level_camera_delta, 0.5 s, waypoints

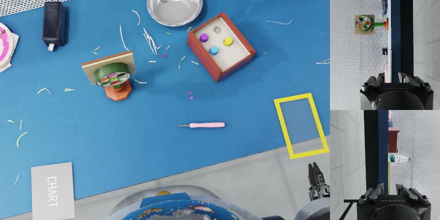R 415 1020 116, -19 0 98, 0 -100 0, 30. L -298 1020 -47, -12 1 99, 0 100 -1, 34. Camera 1021, 0 96 27, 100 0 0

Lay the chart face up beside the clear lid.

R452486483506479494501 L498501521501500500484
